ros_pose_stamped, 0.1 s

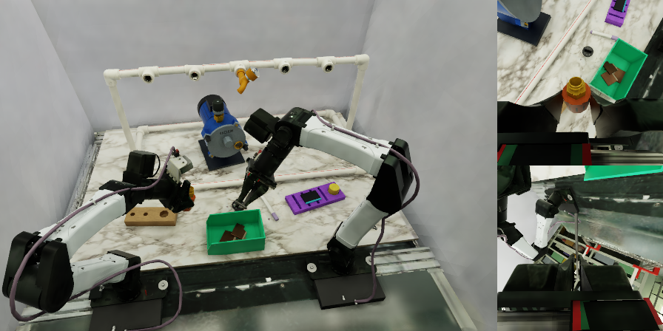R 76 -27 272, -28 60 -75, -36 -79 -50, 5. L 218 135 146, 44 -71 -55, -84 -55 3, 52. Camera -425 22 886, 71 -9 -70, -12 -99 0
right_pose: {position: {x: 0.0761, y: -0.0271, z: 0.2723}, orientation: {x: -0.926, y: 0.130, z: 0.194, w: 0.295}}
right_gripper: {position: 0.0050}
left_pose: {position: {x: 0.2180, y: 0.1347, z: 0.1460}, orientation: {x: 0.779, y: -0.412, z: 0.410, w: 0.237}}
left_gripper: {position: 0.0518}

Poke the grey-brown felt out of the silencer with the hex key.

right_pose: {position: {x: 0.0424, y: -0.0469, z: 0.2882}, orientation: {x: -0.879, y: 0.196, z: 0.284, w: 0.330}}
right_gripper: {position: 0.0000}
left_pose: {position: {x: 0.1970, y: 0.0983, z: 0.1531}, orientation: {x: 0.676, y: -0.519, z: 0.433, w: 0.293}}
left_gripper: {position: 0.0106}
